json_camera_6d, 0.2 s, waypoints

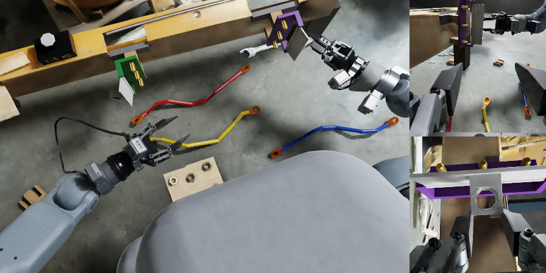R 283 -263 984, -81 -57 11, 0 -18 -98, 30. L -61 -23 914, 82 -55 17, 57 79 -20, 55. Camera 1206, 0 -17 -98
{"right": {"position": [0.283, -0.263, 0.984], "rotation": [-0.580, 0.802, -0.145, -0.002, -0.179, -0.984], "gripper": 0.030}, "left": {"position": [-0.061, -0.023, 0.914], "rotation": [0.023, -0.264, -0.964, 0.571, 0.795, -0.204], "gripper": 0.055}}

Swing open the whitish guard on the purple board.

{"right": {"position": [0.283, -0.269, 0.987], "rotation": [-0.561, 0.814, -0.147, -0.002, -0.179, -0.984], "gripper": 0.024}, "left": {"position": [-0.061, -0.023, 0.915], "rotation": [0.024, -0.265, -0.964, 0.571, 0.795, -0.204], "gripper": 0.055}}
